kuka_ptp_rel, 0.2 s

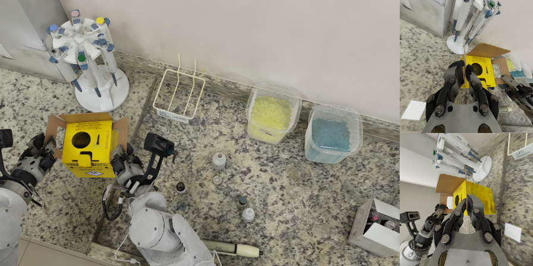R joints -52 -106 40 -94 -28 52 20, 454 244 208, 69 66 -30, 16 -54 -83, 2. L joints 94 -65 -124 -139 37 27 -65, 418 400 227, 92 4 -39, 22 -87 43, 2. Camera 173 -39 1146, 37 11 -92, 28 -96 0

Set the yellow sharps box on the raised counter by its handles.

R: PTP_REL {A1 -0.28, A2 -1.78, A3 -1.02, A4 3.36, A5 0.48, A6 -2.47, A7 -0.61}
R: GRIP(0.0)
L: PTP_REL {A1 3.02, A2 -3.98, A3 -4.78, A4 0.16, A5 -2.41, A6 -2.76, A7 1.04}
L: GRIP(0.0)
